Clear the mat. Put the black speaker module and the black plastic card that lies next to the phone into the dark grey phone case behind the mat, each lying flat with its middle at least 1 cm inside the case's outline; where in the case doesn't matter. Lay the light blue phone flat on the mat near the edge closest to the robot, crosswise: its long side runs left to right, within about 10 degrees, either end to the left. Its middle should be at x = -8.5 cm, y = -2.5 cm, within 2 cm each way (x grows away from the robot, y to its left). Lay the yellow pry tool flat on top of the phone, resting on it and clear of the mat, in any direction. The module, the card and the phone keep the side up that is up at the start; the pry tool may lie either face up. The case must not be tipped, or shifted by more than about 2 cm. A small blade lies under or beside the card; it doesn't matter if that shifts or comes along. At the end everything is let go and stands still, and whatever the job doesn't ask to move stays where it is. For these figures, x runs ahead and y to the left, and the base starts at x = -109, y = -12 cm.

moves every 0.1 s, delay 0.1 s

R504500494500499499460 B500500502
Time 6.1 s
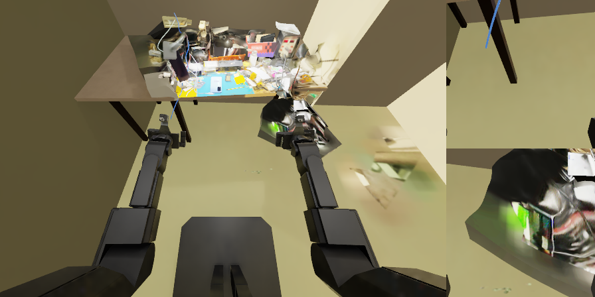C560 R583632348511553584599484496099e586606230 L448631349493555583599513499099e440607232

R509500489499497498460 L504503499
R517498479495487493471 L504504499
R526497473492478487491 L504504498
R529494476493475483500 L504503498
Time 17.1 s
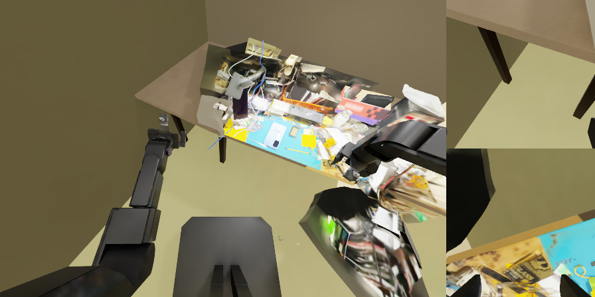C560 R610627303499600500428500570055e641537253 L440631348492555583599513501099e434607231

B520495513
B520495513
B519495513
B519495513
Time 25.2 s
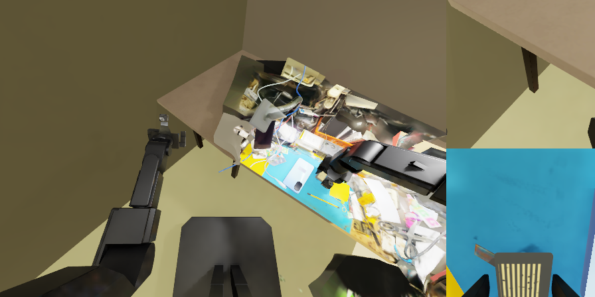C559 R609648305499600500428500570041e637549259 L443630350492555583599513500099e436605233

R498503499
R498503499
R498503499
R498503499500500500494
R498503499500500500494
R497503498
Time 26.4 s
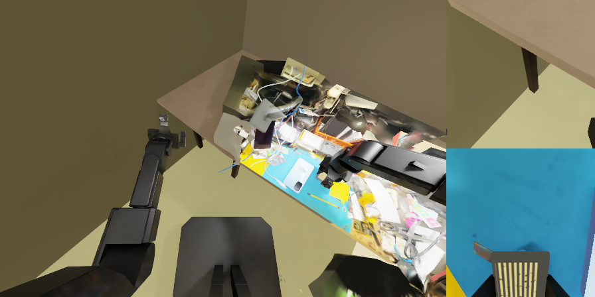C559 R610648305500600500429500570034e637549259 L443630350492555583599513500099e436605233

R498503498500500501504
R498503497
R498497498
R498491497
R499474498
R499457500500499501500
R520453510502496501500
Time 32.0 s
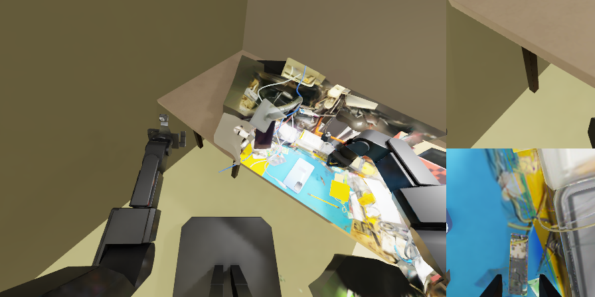C559 R618642317499600501580500560025e625577242 L443630350492555583599513500099e436605233

R504500501e507492502
R505497500
R506495502
R505495503
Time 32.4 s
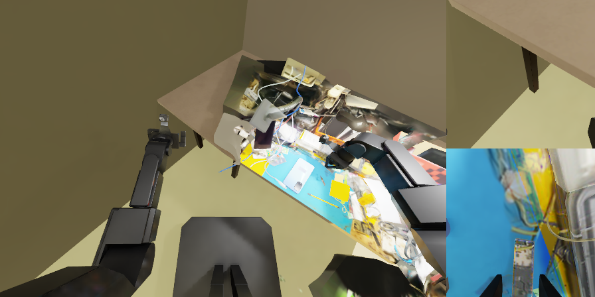C559 R618644316499600500580501560025e626577242 L443630350492555583599513500099e436605233

R505495502
R504496502
R502497503
R500498503
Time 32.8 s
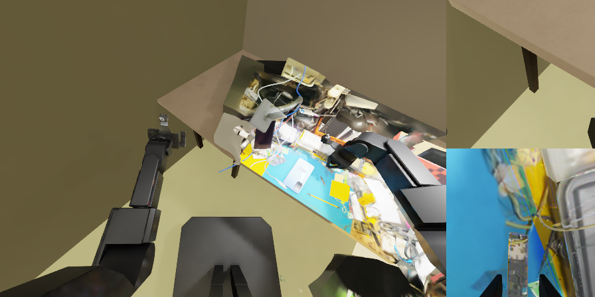C559 R620643316499600500580500560025e626576242 L443630350492555583599513500099e436605233

hold
hold
hold
R500503498500501500507
R499505497500502500507
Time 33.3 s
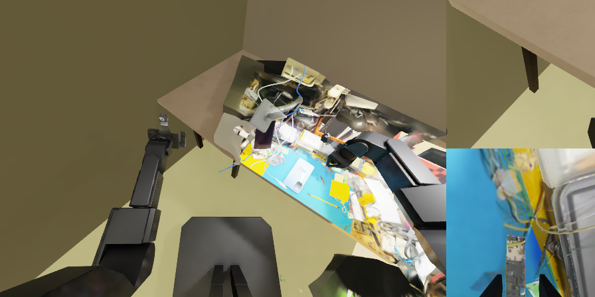C559 R619643317499600501581500559028e626576243 L443630350492555583599513500099e436605233

R499507496500503499500
R497508497500503500500
R497511495499502500500e502498499
R495512496e502498501
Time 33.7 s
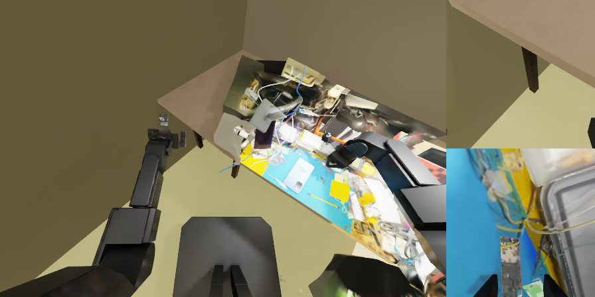C559 R619644318499600503584499555032e626576242 L443630350492555583599513500099e436605233

R497512494
R503510496
R503510497
R501510497
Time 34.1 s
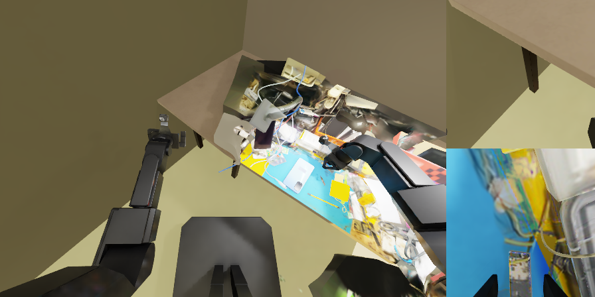C559 R619648317499600502583500555032e626576243 L443630350492555583599513500099e436605233

R500508497
R501507497
R501507496499501499475
R501507496499501499475
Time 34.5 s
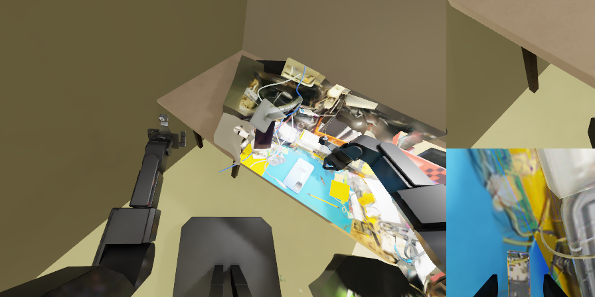C559 R619648317499600503583499556020e626576243 L443630350492555583599513500099e436605233

R501507495498501499487e501499501
R496503498499500500493
R497503496499500500493
R498503497500500500493
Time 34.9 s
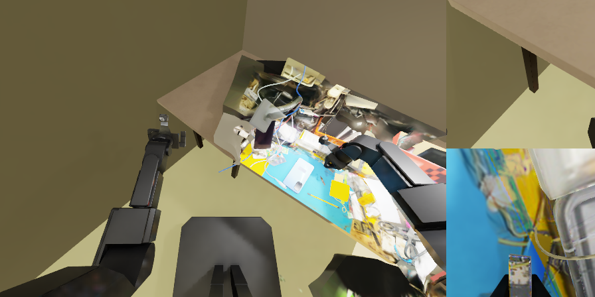C559 R619648317500600502583499555015e627575243 L443630350492555583599513500099e436605233

R497497497
R497491497
R498473497500494501490
R499457501501489500490
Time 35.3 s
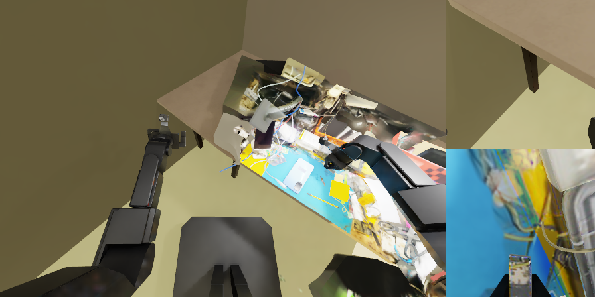C559 R618645315498600498582502557015e628573245 L443630350492555583599513500099e436605233

R510454522503482499490e519467518
R514461538503476500490e514464540
R520484541502483498490
R519511530500491499490
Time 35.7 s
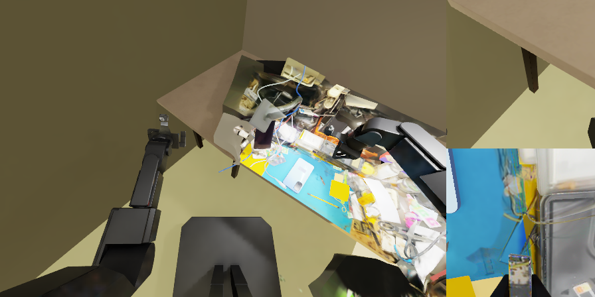C559 R623629328500600505562496578015e632564252 L443630350492555583599513500099e436605233

R507526508496497500490
R496523501497500501490
R495510500
R497504499
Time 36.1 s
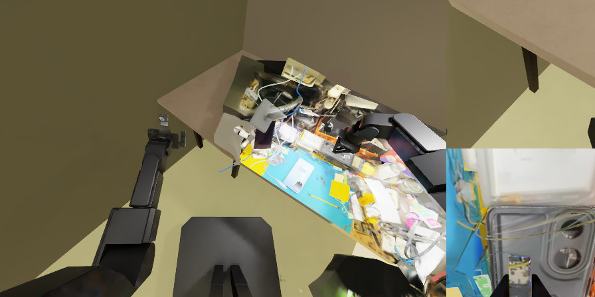C559 R625636330500600501560499580015e630563260 L443630350492555583599513500099e436605233

R496503500
R496502501
R496502500
R496503500
R497501501
hold
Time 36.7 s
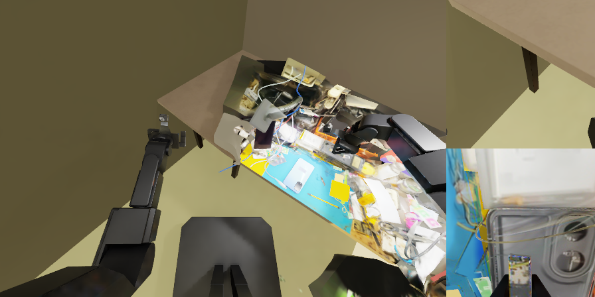C559 R625637330500600501560499580015e630563260 L443630350492555583599513500099e436605233

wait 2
R499503500
R500506500
R500507500
R501508498
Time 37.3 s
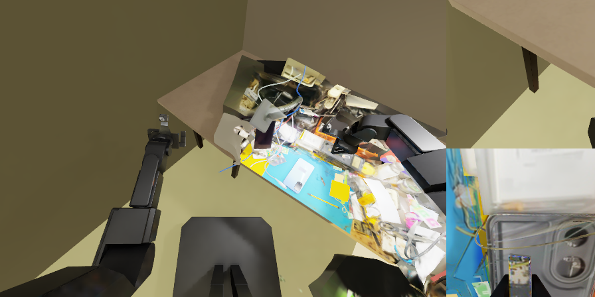C559 R625639330500600501559499581015e629563260 L443630350492555583599513500099e436605233

R501506498
R501503498
R501502499500501500514
R501501499500501500514
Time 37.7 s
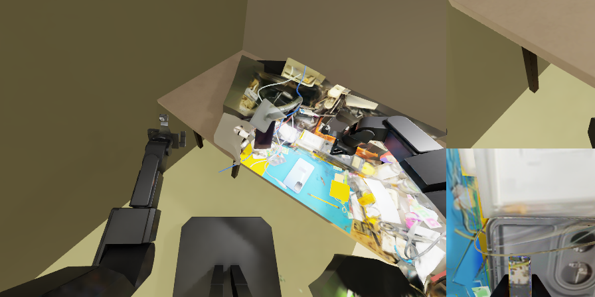C559 R625640330500600501559499581016e629564261 L443630350492555583599513500099e436605233

R501500500500500500511
hold
R501495499
R501489498
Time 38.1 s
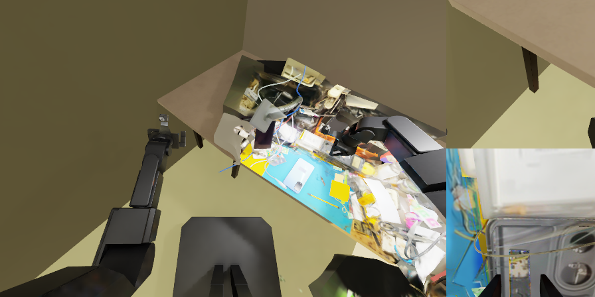C559 R625640329500600501559500581027e629564260 L443630350492555583599513500099e436605233

R495478490
R493470480
R489479461502495499500
R480488452502492500500
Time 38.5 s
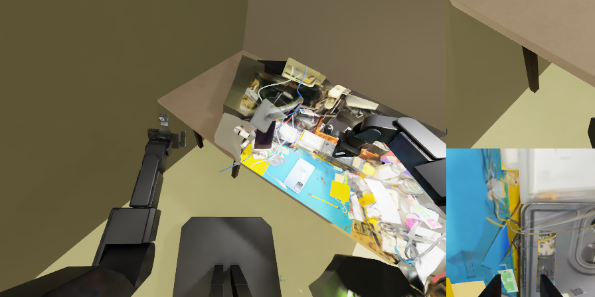C559 R621633321499600500560500580027e633563250 L443630350492555583599513500099e436605233

R473494444501491500500
R472493446502491500500e518480459
R472491447502491500500e517475463
R473491445500490499500
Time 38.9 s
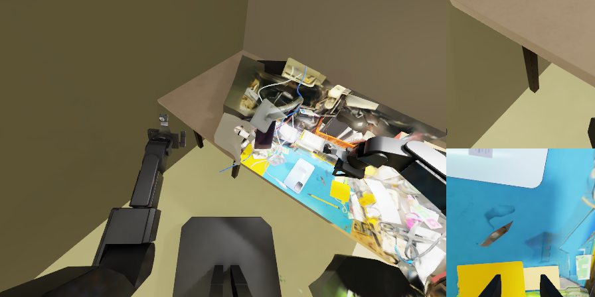C559 R612632299500600500553500585027e639559233 L443630350492555583599513500099e436605233

R470501446500490501500
R474506452501491500500
R485514471501495500500
R492522487501497500500
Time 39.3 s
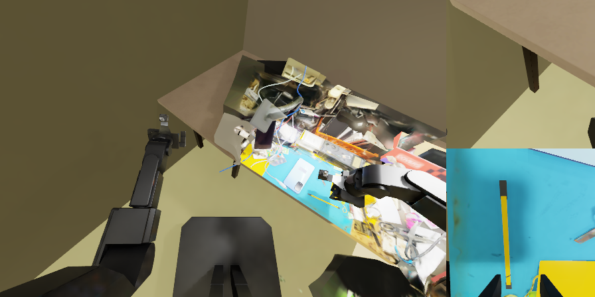C559 R603637279500600499544501590027e641556223 L443630350492555583599513500099e436605233

R497521498
R498517498
R501507500
R501501502
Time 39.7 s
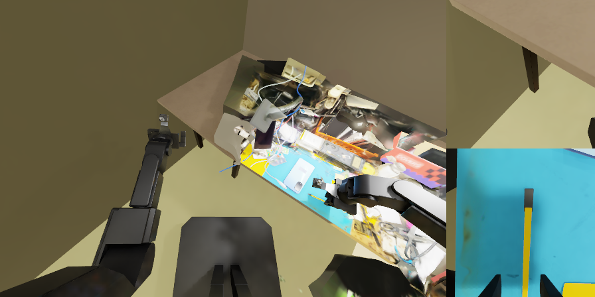C559 R602643278500600500544500590027e640559221 L443630350492555583599513500099e436605233

R500500502
R500500502
R500500502
hold
hold
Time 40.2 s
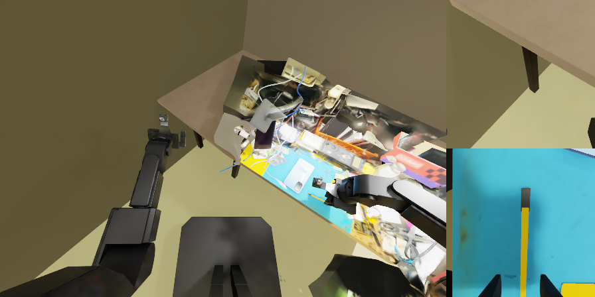C559 R602643279500600501544500590027e639559222 L443630350492555583599513500099e436605233

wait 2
R499504501
R499508501500501501500
R498512501
R500514500
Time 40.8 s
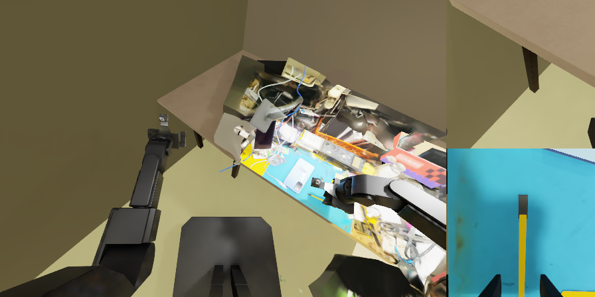C559 R602646279499600501544500590027e639560222 L443630350492555583599513500099e436605233

R500513500
R500511499
R501507498
R501507498
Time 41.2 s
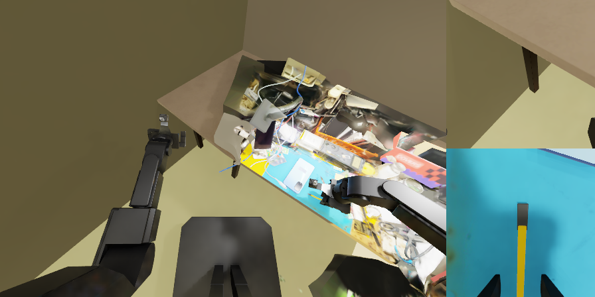C559 R601648280499600501543499590028e638562222 L443630350492555583599513500099e436605233

R501507497498502499472
R502507497498502499472
R500500500500500500486 B500500500
R500500500500500500500
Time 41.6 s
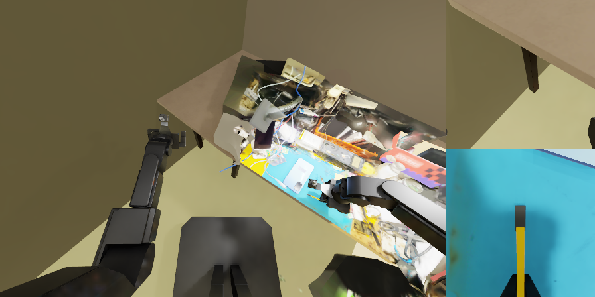C559 R601648280499600501542500591005e637563222 L443630350492555583599513500099e436605233

hold
hold
hold
R501494499
R501487500
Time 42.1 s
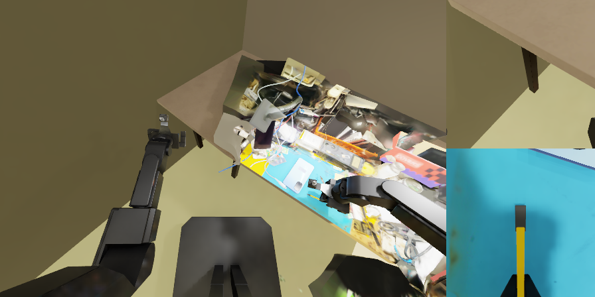C559 R601648280499600501542500591005e638562222 L443630350492555583599513500099e436605233

R498475504500509500496
R497465510501518500496
R494471514502524500496
R490482515502529501496
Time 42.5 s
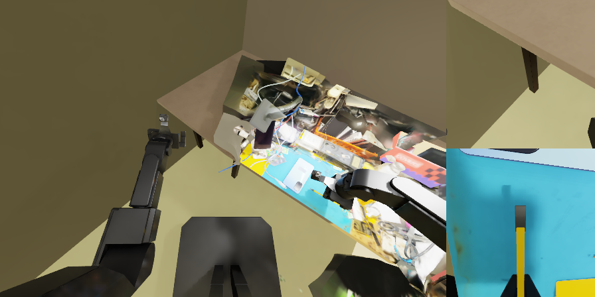C559 R601640282501600500560500580005e637563221 L443630350492555583599513500099e436605233

R483492517502532503496
R479496516501531503496e483526501
R481496519502532503496e485522508
R484494522502530502496
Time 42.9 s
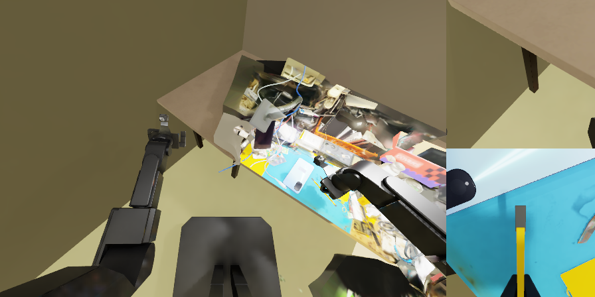C559 R598638288502600499591499541005e631572219 L443630350492555583599513500099e436605233

R481496520502530503496
R481498520502531502496e478525516
R486495522502532501496e484517523
R489495522501530499496
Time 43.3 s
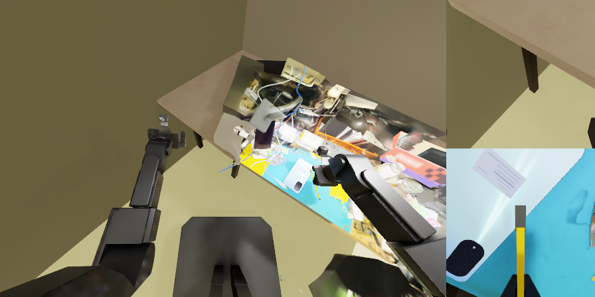C559 R593637296501600500600499492005e623582225 L443630350492555583599513500099e436605233

R483500521501531502496
R485503519500530501496
R488510519500526500496
R487517519499522500496
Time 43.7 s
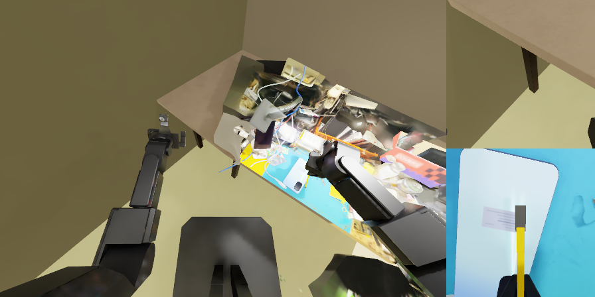C559 R589636304501600502585500447005e618585237 L443630350492555583599513500099e436605233

R489520510498513502496e488506519
R496517504499503501496e501496512
R508506499
R507501498
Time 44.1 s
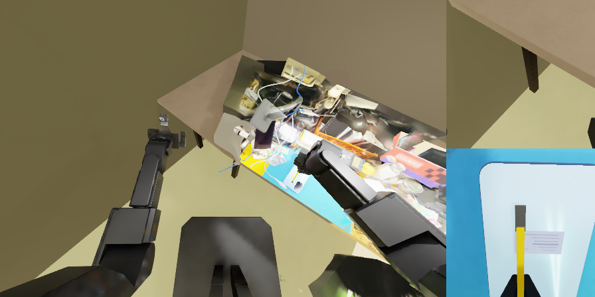C559 R584643309499600501576501435005e613588244 L443630350492555583599513500099e436605233

R504499499
R504499499
R504499500
R504499500
R503499499
R502500499
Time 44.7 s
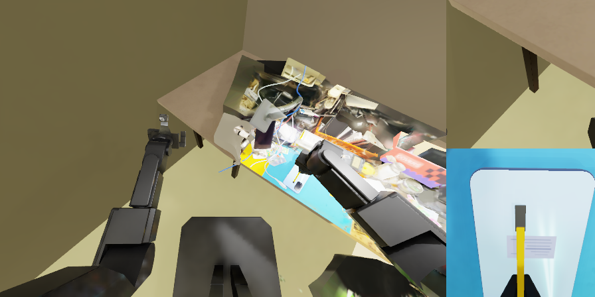C559 R585643308500600501576500435005e614587244 L443630350492555583599513500099e436605233

R501500500
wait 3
R500502500
R499505500500502500496
R499507500
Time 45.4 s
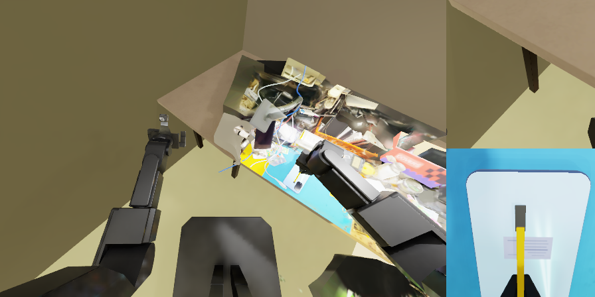C559 R586643308500600501576500435005e614587245 L443630350492555583599513500099e436605233

R497508499e504496506
R495506498e505494507
R501500500
R500500500500499500518
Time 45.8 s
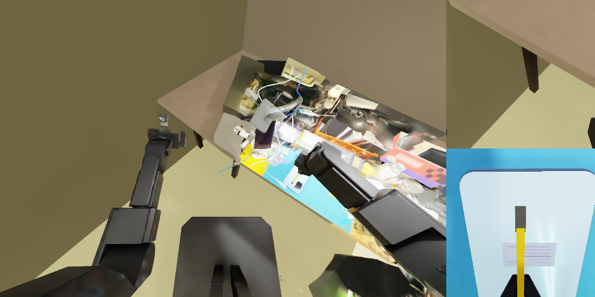C559 R586645308500600500575500433005e615586246 L443630350492555583599513500099e436605233

R498500500500499500518
R498500501500500500514
R499499501e505494506
R501498500501500500540e508492505
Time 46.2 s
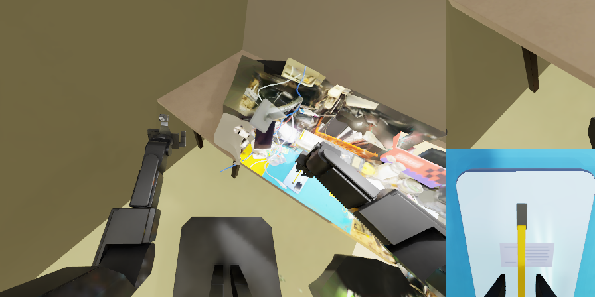C559 R585646308499600500574500433021e616585246 L443630350492555583599513500099e436605233

R504497497500498499540
R500499496500499501540
R498500497500500501540
R498500498500501501530
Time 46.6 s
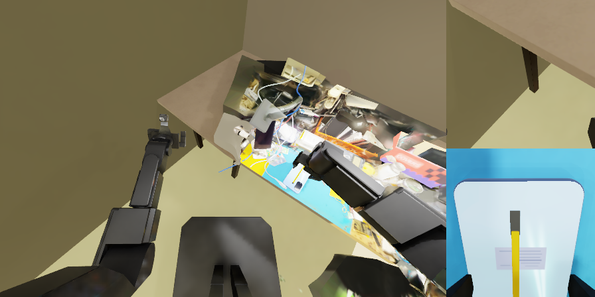C559 R587645308501600501575500434083e618583247 L443630350492555583599513500099e436605233

R498500499500500501514
R498500499
R499500499
hold
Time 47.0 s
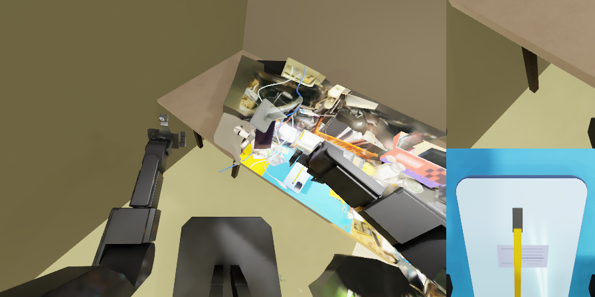C559 R586645308500600501575500434096e618583247 L443630350492555583599513500099e436605233

hold
hold
hold
R499503498
R499505497
